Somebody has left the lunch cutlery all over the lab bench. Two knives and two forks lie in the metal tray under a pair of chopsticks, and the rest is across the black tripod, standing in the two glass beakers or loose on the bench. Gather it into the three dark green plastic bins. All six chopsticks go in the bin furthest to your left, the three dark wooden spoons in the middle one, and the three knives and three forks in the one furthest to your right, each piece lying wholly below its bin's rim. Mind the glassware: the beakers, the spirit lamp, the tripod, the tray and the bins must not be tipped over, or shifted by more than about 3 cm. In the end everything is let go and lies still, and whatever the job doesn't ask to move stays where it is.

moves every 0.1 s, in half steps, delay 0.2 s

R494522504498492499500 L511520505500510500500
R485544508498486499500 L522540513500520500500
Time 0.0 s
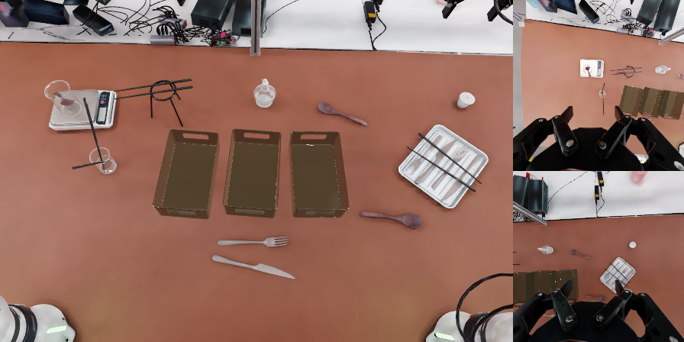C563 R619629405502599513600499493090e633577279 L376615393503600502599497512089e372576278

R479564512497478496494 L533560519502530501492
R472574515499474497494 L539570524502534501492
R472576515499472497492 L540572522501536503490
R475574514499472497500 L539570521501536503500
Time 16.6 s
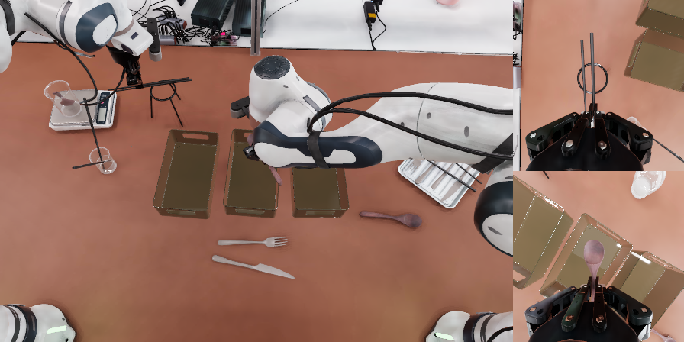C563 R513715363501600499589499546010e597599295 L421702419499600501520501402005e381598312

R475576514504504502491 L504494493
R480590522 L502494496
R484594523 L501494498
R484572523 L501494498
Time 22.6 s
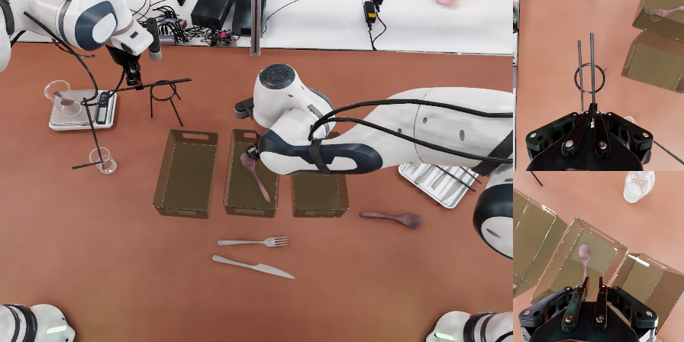C563 R521718368500600506589497545024e599596293 L422701418499600499521499402005e381597312

R581484462498490508500
R585486464498490508500
R590486466498490508500
R592484467498490508500
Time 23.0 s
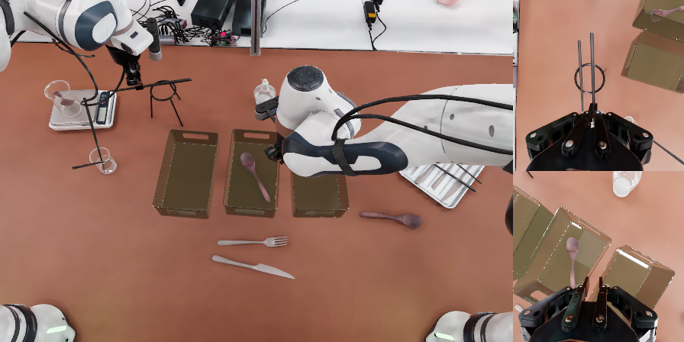C563 R532718367498600506588498548024e605591291 L422701418499600499521499402005e381597312

R591484469500490509500
R591484469500492509500
R592484467501492507500
R589486468501490507500
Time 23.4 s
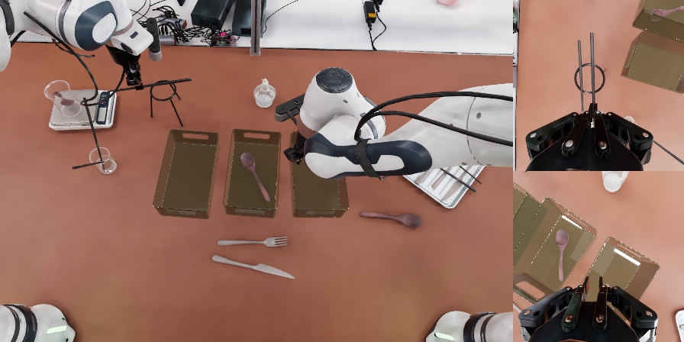C563 R544718367496600507586500550024e611586288 L422701418499600499521499402005e381597312

R589486468503490508500
R588486470503490508500
R588486470503490508500
R588486470503490508500
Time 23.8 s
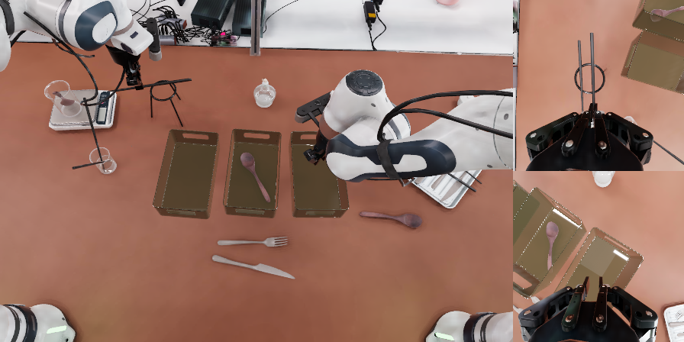C563 R556718367494599509585501553024e616583284 L422701418499600499521499402005e381597312

R588486472503490508500
R588486472504492506500
R587488474504492506500
R587488474504492506500 L511488487500512500494
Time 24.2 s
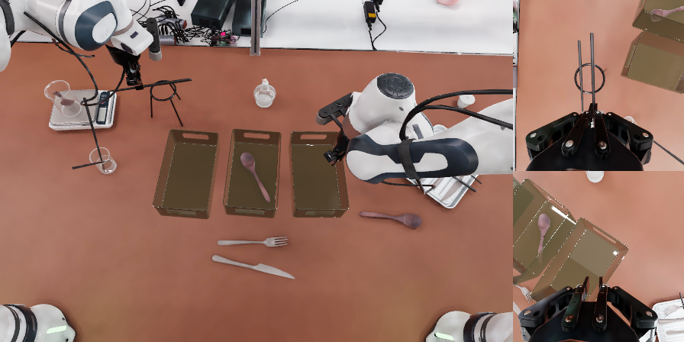C563 R568717366491599510583502556024e621580281 L422701418499600499521499402005e381597312

R586490475504490506500 L520474474501524498494
R588492476506490505500 L533478456500540500494
R588496476506490505500 L537484443500550500494
R588498476506492505500 L536496435502556501494
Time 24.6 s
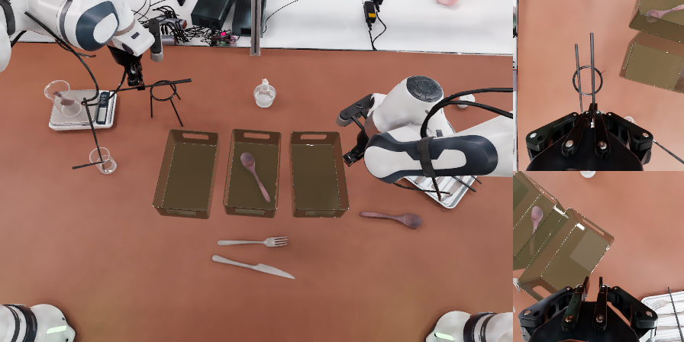C563 R580718366489599511581503558024e625578278 L425700416500600499514499401005e381596311

R588498479504492504500 L535506433502560501494
R588498479506492505500 L534512436504560500494
R588496481506492505500 L532514440504560500494
R588496481507490504505 L531516442504560500494
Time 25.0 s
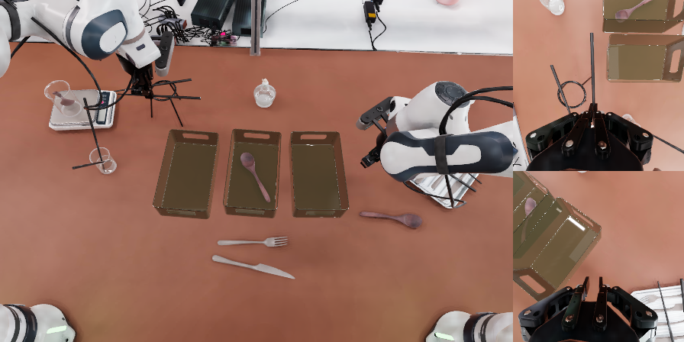C563 R592719366487598512579503561024e628577276 L433700405500600497487497401005e382592307

R588498481507490504505 L530516444506562501494
R588498481507492504500 L529518445506562501494
R587498483507492504500 L529518445506562501494
R587498483507492504500 L531518446506562501494
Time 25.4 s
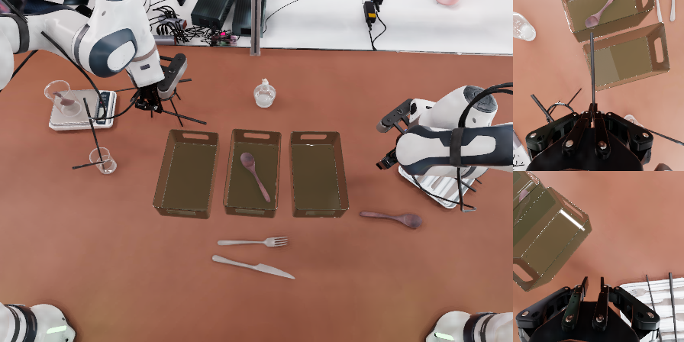C563 R604720366484598514577503564030e630576275 L440703395501600497460497408005e382589303

R585498482507492504500 L532516449508560502494
R585498482507492504500 L532516449508560502494
R584498484507492504500 L534516450506560501494
R582498483507490504500 L534516450506562501494
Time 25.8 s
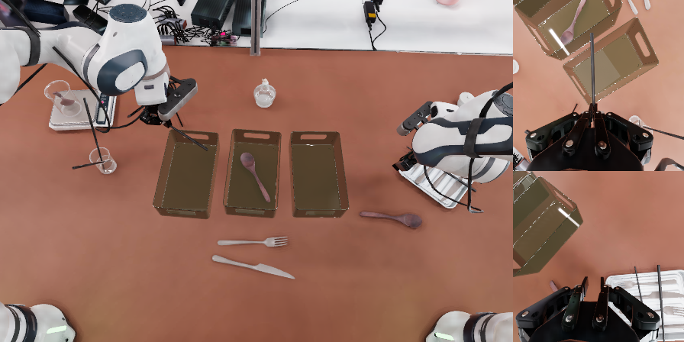C563 R616721366482597515575503566030e633576274 L447706386500600497436498423005e383587300

R582498483507490504500 L533516452507562499494
R580498482507492504500 L531522455507558499494
R579500481506492505500 L529526459507556499494
R576500482506492505500 L523540471507546499494
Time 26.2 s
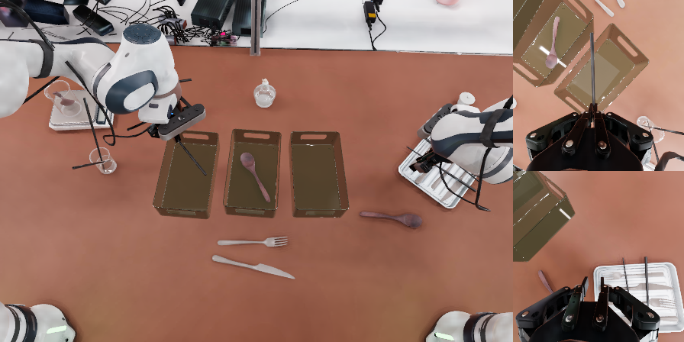C563 R629722366481597518573502568030e635576275 L453710376500600497417498444005e384586299

R574502481506490505500 L519552480507538499494
R573504483504490506500 L512566495507526499494
R572506484504490506500 L512576504505518498494
R572506489505490507500 L512584512504512497494
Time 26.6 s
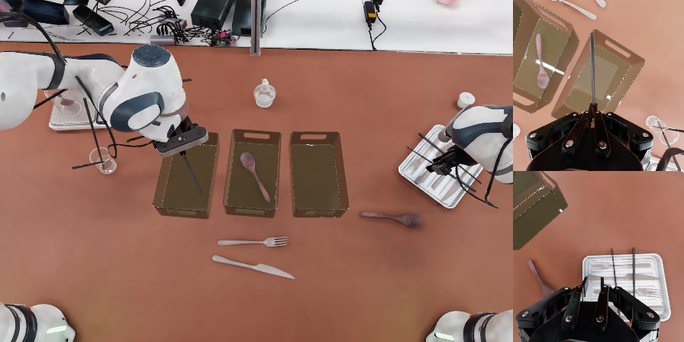C563 R641723365480596520571500570030e638576275 L455716370499600498409498459005e385587299

R570508494505492507500 L512586517504508497494
R547506499504494506500 L512564517503506499494
R539506502504494506500 L513558518
R532504503504494506500 L515548519505504498494
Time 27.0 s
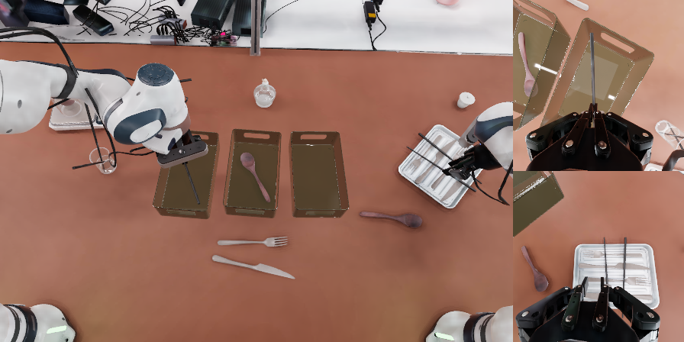C563 R653724363479595521569500572030e640576275 L455727369499600497407499463005e385590304

R530504502505494507500 L515544523507502499494
R529504501504494506500 L515540523507502499494
R524504501504494506500 L516536521
R520502501504496506500 L516530521
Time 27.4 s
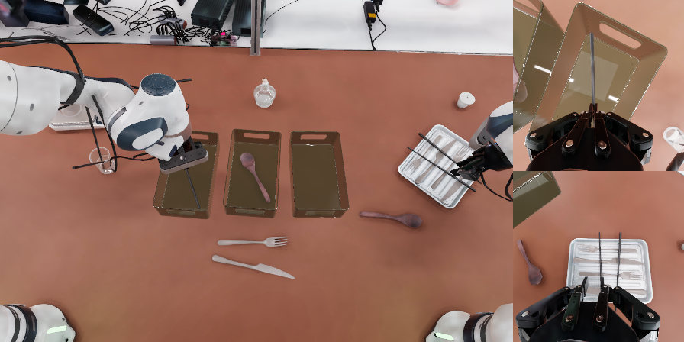C563 R658725363478595522568499573030e642577277 L455733369499600498407499464005e386593307

R517502502504496506500 L515528523
R513500502504496506500 L515526523
R513500502504496506500 L514526525
R513500500504496506500 L517526524
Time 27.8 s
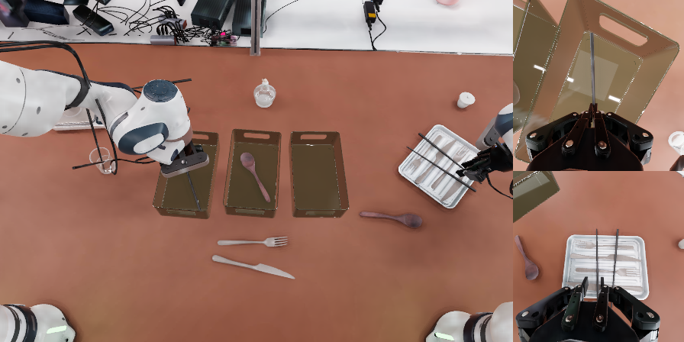C563 R662725363477595522567499574030e643577278 L455737368499600498407499464005e387595309

R509500500504496506500 L517520524
R504500500504496506500 L517516524
R499500502504498506500 L515510523
R497500501502498505500 L514508525
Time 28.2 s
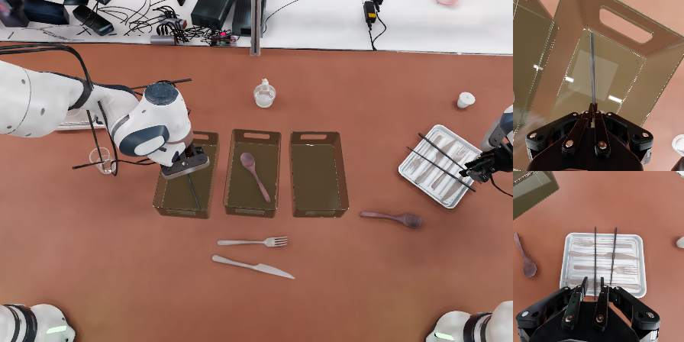C563 R664725363477595522567499575030e644577278 L455739368500600498407499464005e387596310

R496498500502498505500 L514508525
R496498500502498505500 L515508523
R496498500502498505500 L515508523
R496498500 L514508522
L514508522
L514508522
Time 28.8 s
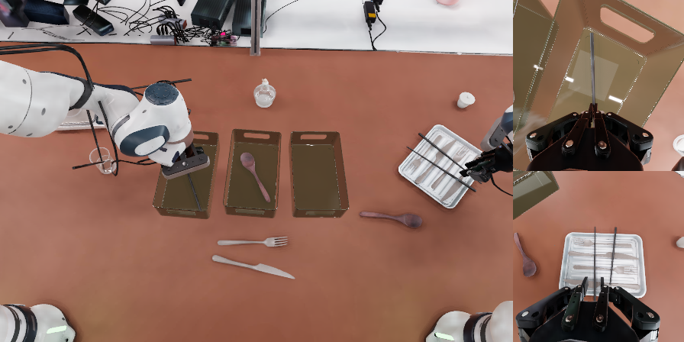C563 R663726363476595522566499575030e644577278 L455739368500600498407499464005e387597310

L514508522
L514508522
L513508520
L510508512
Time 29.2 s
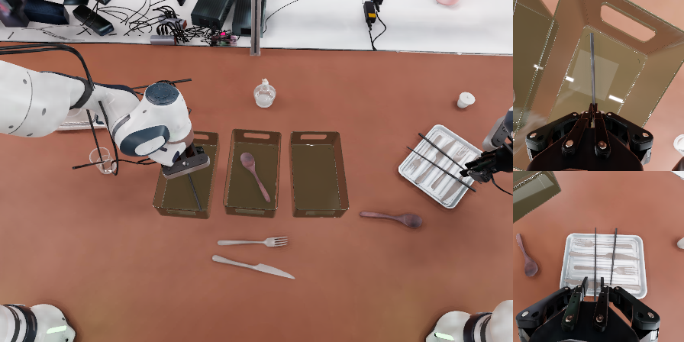C563 R664725363474594523566500575030e644577278 L456739370500600499407499464005e387597311

L505504507
L503502504
L500500504
hold
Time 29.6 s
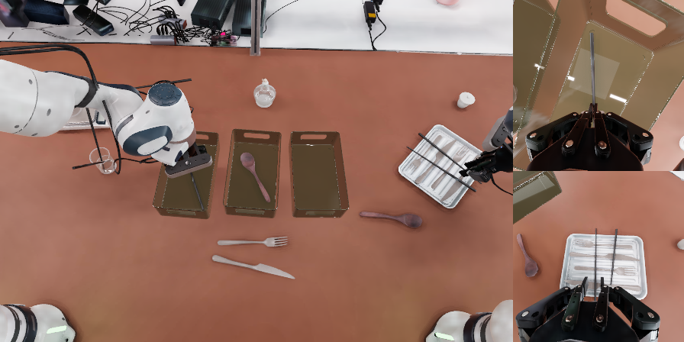C563 R663725364474594523566500575030e644577278 L457740371500600500407500464005e388598311

hold
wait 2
L502500501500500500514
L502500501500500500514
L502500501500500500514
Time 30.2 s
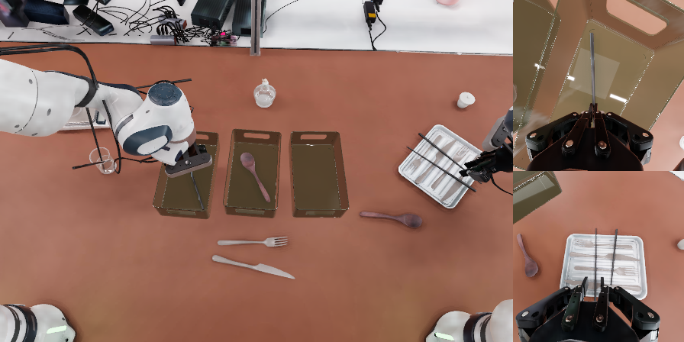C563 R663725364474594523566500575030e644577278 L457740371500600500407500465006e388598312

L500500500500500500505
hold
hold
hold
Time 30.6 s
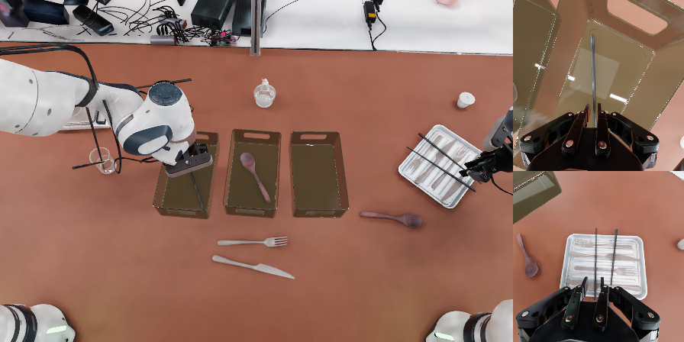C563 R663725364474594523566500575030e644577279 L457740371500600500407500465020e388598311

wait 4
R500516504 L500476500
R499534506502500496500 L500452500
R497546510 L499428497
R496554512 L495408493
R496548512 L487400489
R497542514 L482398487496500504500
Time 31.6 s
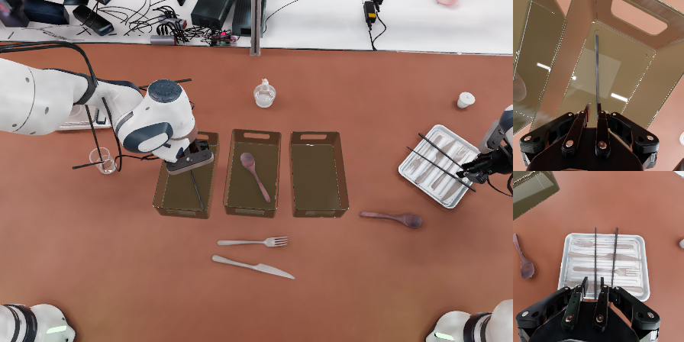C563 R662730364475594523567499575030e644579282 L459735373501600502407502464020e388596309

R499532515 L476402490494496504500
R502526514 L470408497494492504500
R503520513 L463420511493482505500
R504518511 L457432523493474505500
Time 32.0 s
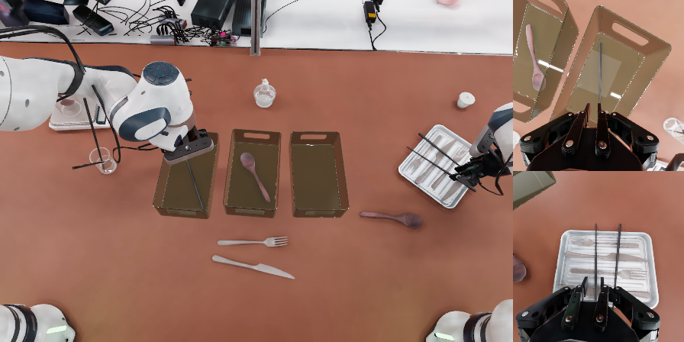C563 R661735365475594523566500575030e645581287 L458722375501600503408502460020e386591304

R504514511 L455446533493464505500
R502514510 L453456541492458507500
R503510508 L453462546492454507500
R504506506 L456464548493452505500
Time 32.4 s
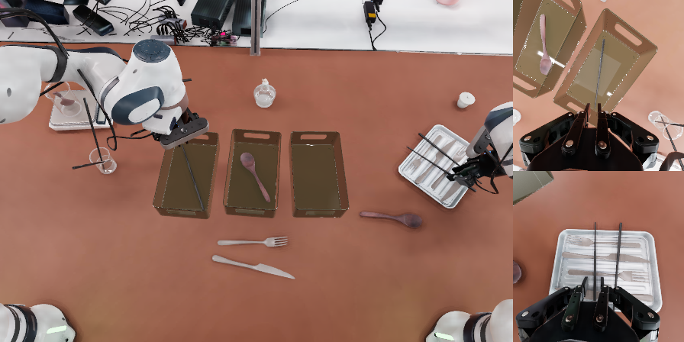C563 R660737366475594523566500575030e645583289 L452713381498600502416499446020e384589302

R506504505501498498471 L463468548493450505505
R506502505501498498471 L467472548493450505505
R506500505501498498474 L470474548493450505500
R506502505501498498484 L472476548494450504500
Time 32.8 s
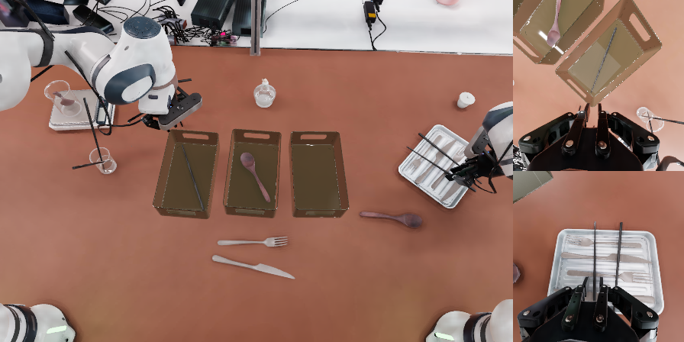C563 R660738366475594523566500575017e645583290 L444708391494600502432498427025e384589303

R505502503501498498493 L473478551494450504500
R505502503501498498495 L472478553494450504500
R498472499500498500495 L471480555494450504500
R492444498498496504495 L471482555496450504500
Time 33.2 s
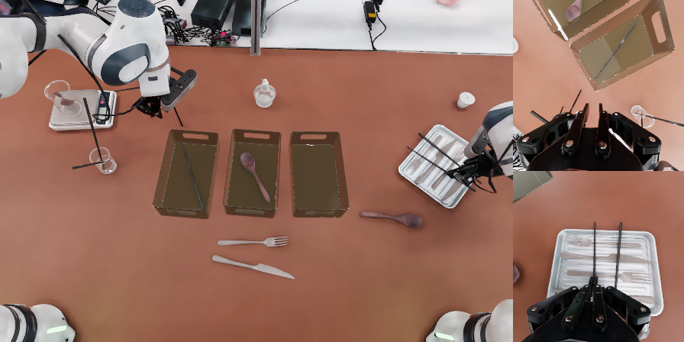C563 R660738366475594523566500575005e645583290 L438704400491600502453497412025e384592306

R494414499499498502495 L471486555496450504500
R497390496 L473488556496450504500
R496408489 L483492539495464502500
R493436479 L482492540496464503506
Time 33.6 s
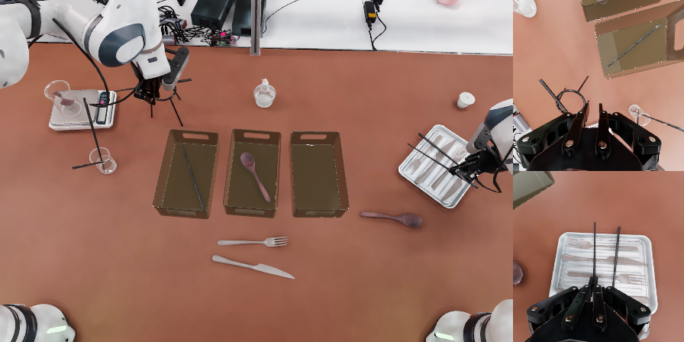C563 R661731368475594523566499575005e645581286 L432702410487599501477498403025e385596310

R489466472 L480492541496462503506
R489486472 L484494532495470502500
R490494475 L484494532495472502500
R493494479 L488494530495472502500
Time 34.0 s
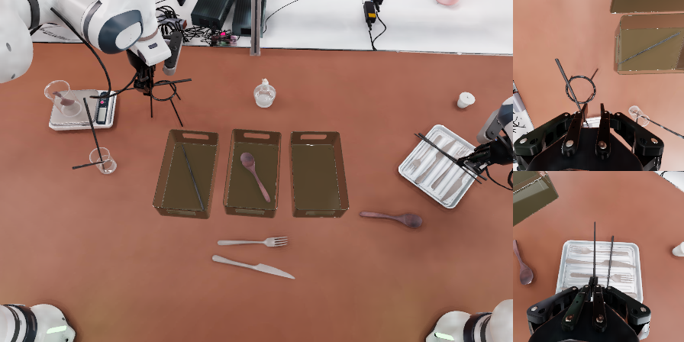C563 R661724369475594524566499575005e644578280 L428700417486599500495499400031e386600314

R495492479 L488494528496472503500
R495490482 L490494524495478502500
R495490482 L493496519495482502500
R494490481 L493496514496484500500
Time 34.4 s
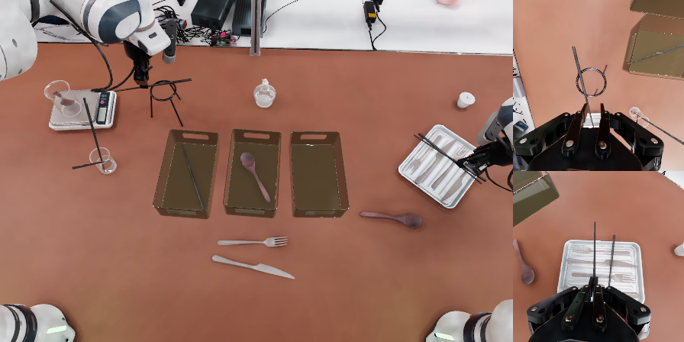C563 R660725368474594524566499575005e644578280 L425699422484599499509501400031e387604317

R494490481 L494496513496486500500
R494490481 L494496508496486500500
R494490481 L494496508496488500500
R494490481 L494496508496488500500
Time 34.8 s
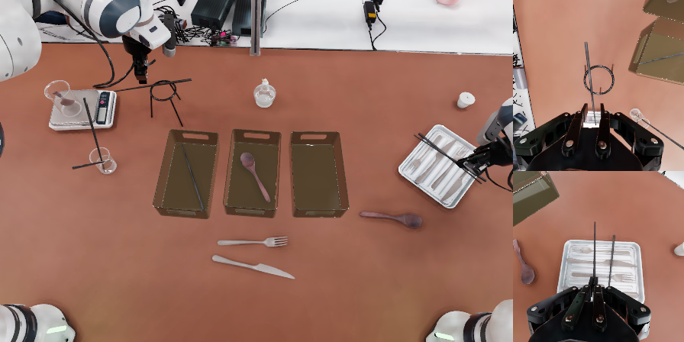C563 R660725368474594524566499575005e644578280 L423699426483599499516502401031e388607319

R495490484 L496498503494492499500
R495490488 L499498497494494499500
R496494494 L503500495492498498500
R499496497 L504500493492498498500
